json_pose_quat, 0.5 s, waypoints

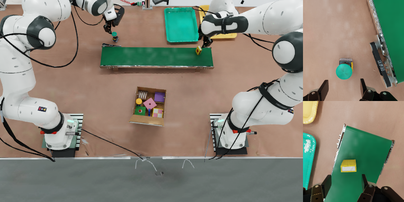R 498 -357 181, 0 0 -100, -95 -30 0, 60. L 654 244 125, 2 3 -100, -94 34 -1, 62. Camera -224 -12 1124, 33 -2 -95, -1 -100 1
{"right": {"position": [0.498, -0.357, 0.181], "rotation": [0.002, -0.807, 0.591, 0.000], "gripper": 0.060}, "left": {"position": [0.654, 0.244, 0.125], "rotation": [0.018, -0.576, 0.817, 0.005], "gripper": 0.062}}

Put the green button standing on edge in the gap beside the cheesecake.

{"right": {"position": [0.498, -0.357, 0.180], "rotation": [0.002, -0.807, 0.590, 0.000]}, "left": {"position": [0.656, 0.241, 0.126], "rotation": [-0.005, -0.571, 0.821, 0.002]}}
